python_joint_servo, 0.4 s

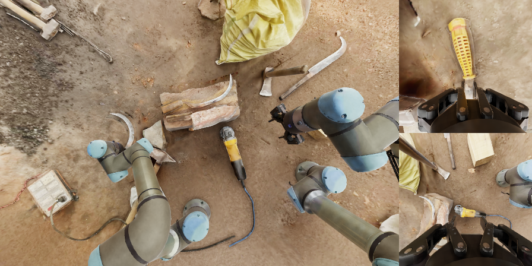R joints 105 -108 94 -78 -85 -84, 305 -90 397, -2 9 -100, -99 -17 0, 66. L joints 107 -68 116 -137 -91 61, 458 609 -7, 0 0 -100, 69 72 0, 25. Camera 312 210 1115, 9 -3 -100, -32 -95 0
right.servo_j([1.827, -1.878, 1.640, -1.354, -1.485, -1.472])
right.gripper.move(0.066)
left.servo_j([1.867, -1.191, 2.017, -2.398, -1.580, 1.073])
left.gripper.move(0.025)

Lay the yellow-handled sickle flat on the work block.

left.servo_j([1.861, -1.279, 1.980, -2.276, -1.576, 1.081])
left.gripper.move(0.000)
